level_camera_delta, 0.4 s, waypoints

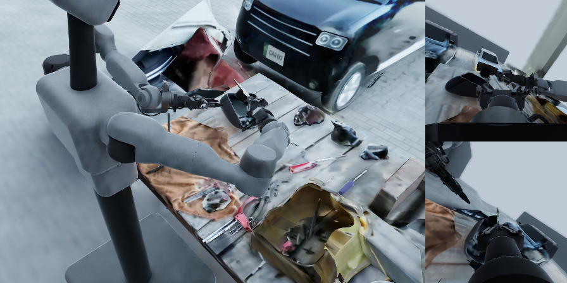R 152 827 1216, -23 13 96, 72 -64 26, 5. L 25 811 1151, 98 15 14, 19 -41 -89, 89. Camera 1029, 0 66 75, 100 0 0

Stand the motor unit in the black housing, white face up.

R512509517497493467495 L498505497498500502501
